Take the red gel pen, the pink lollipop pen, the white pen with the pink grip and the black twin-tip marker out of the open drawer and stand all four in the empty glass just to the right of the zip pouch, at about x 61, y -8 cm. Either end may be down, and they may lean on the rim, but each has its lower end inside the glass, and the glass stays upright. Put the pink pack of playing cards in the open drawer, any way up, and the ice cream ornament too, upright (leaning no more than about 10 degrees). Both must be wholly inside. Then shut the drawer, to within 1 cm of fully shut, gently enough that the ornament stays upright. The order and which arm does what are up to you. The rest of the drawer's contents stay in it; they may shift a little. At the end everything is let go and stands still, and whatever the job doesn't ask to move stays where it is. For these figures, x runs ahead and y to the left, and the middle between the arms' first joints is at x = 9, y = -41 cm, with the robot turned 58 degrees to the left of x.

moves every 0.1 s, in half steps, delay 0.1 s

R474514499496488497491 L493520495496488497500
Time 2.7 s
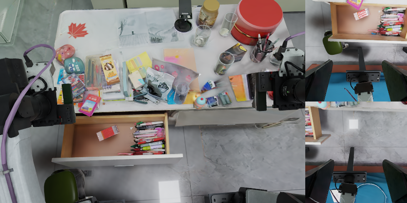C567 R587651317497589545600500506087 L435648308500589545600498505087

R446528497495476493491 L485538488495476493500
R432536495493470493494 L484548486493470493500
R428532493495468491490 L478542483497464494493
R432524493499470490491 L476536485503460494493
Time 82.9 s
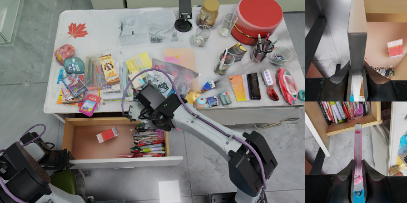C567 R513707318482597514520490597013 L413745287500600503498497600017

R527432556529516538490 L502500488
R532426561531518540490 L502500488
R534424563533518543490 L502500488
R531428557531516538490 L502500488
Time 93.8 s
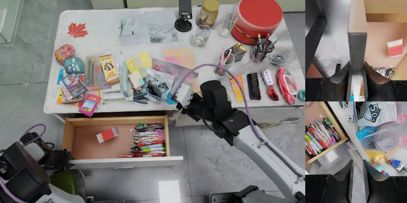C567 R528689330446567550548476584017 L413745287500600503498497600017

R464528449483484461500 L502500488
R464538451483484461500 L502500488
R464540453483484459500 L502500488
R467536459485484462500 L502500488
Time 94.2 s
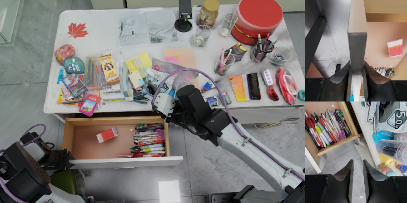C567 R518694322451578539535477591017 L413745287500600503498497600017

R467540461485484462500 L502500488
R470544464485484462500 L502500488
R470546468487484464500 L502500488
R472554470487482464500 L502500488
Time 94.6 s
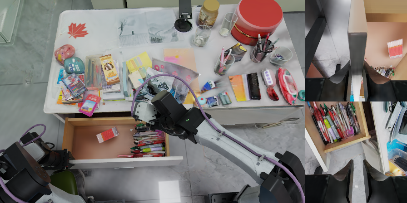C567 R508701317460587528523479595017 L413745287500600503498497600017

R473558472487482464500 L502500488
R471560476487480462500 L502500488
R471564478485478462500 L502500488
R475564478485478462500 L502500488
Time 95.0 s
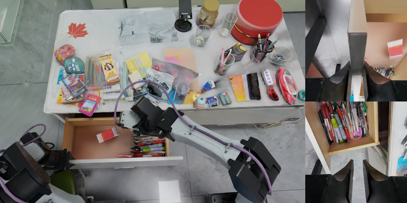C567 R500710315468593520513483598017 L413745287500600503498497600017

R479566479485478462500 L502500488
R495544479488482468500 L502500488
R497546477488482466500 L502500488
R495550477486480466500 L502500488
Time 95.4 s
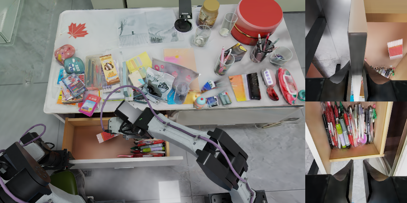C567 R491723314478597511502489599017 L413745287500600503498497600017

R485564480487478464500 L502500488
R503552476488482466500 L502500488
R514556472486484466500 L502500488
R515556476488484466500 L502500488
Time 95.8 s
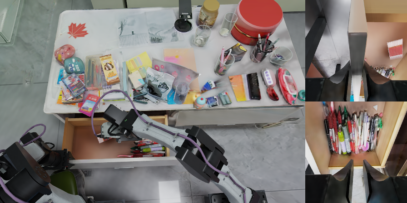C567 R484733313485599505493494600017 L413745287500600503498497600017

R502566482488484468500 L502500488
R513582478490484468500 L502500488
R526588473490486470500 L502500488
R531580476492488473500 L502500488
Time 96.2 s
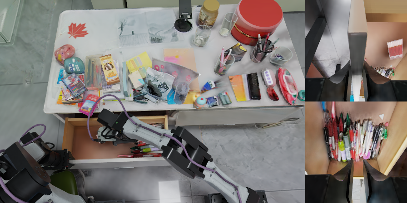C567 R480745312492600501488498599017 L413745287500600503498497600017

R526554487495490479500 L502500488
R519544492498492486500 L502500488
R517536494500492488500 L502500488
R513538496501494490500 L502500488
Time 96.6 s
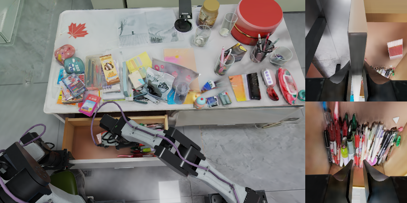C567 R482755311498600498486502599017 L413745287500600503498497600017

R517540494500494488500 L502500488
R517536494500494488500 L502500488
R515528494499494490500 L502500488
R513522496501494490500 L502500488
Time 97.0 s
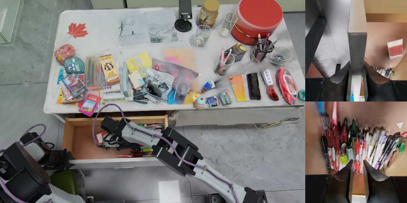C567 R483760310498600498486502599017 L413745287500600503498497600017

R513518496501494490500 L502500488
R515520494501494490500 L502500488
R517522494499494490500 L502500488
R517518494499494490500 L502500488
